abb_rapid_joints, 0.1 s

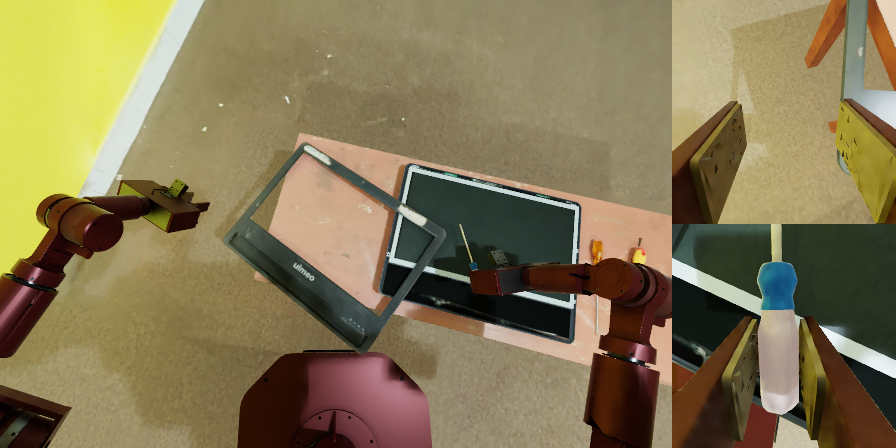R joints 134 -89 -73 -91 14 92 -24, 472 -322 104, 12 22 -97, 14 -97 -20, 16. L joints 27 79 -59 -71 -30 59 9, 654 323 104, 37 -32 -87, -53 -84 8, 41. Base. Head 0 74. Camera 396 -1 817, 27 -1 -96, -1 -100 1
T_ROB_R: MoveAbsJ [133.9,-89.2,-72.7,-91.4,13.9,92.3,-23.6], vmax, fine, tool0;
T_ROB_R: g_MoveTo 16.4;
T_ROB_L: MoveAbsJ [26.9,78.8,-59.3,-71.3,-29.9,58.7,9.2], vmax, fine, tool0;
T_ROB_L: g_MoveTo 41.5;
Set_base [0.0,0.0,0.0];
Set_head [0.0,74.4];

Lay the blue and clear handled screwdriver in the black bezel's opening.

T_ROB_R: MoveAbsJ [140.9,-93.4,-83.3,-87.2,9.8,93.8,-16.8], vmax, fine, tool0;
T_ROB_R: g_MoveTo 0.0;
T_ROB_L: g_MoveTo 40.8;
